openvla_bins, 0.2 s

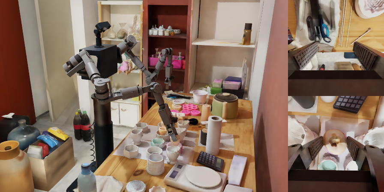R 179 236 1558, 38 89 24, -20 34 -92, 55. L 214 -75 2359, -1 93 37, -35 34 -87, 81. Camera 851, 0 -94 -34

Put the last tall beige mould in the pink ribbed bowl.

129 137 132 128 128 128 108 128 128 128 128 128 128 255
